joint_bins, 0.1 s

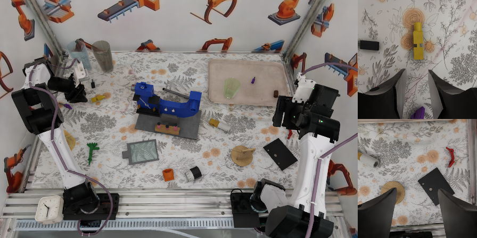R joints -22 55 60 -53 -12 -12, 239 -374 228, 69 -6 -72, -9 -100 -1, 63. L joints 23 134 110 -67 43 92, 452 399 51, 27 -64 -72, -92 -38 0, 32. Camera -172 7 954, 49 -2 -87, -1 -100 2

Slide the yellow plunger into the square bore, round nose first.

128 128 128 128 129 128 167 128 128 128 128 128 128 86
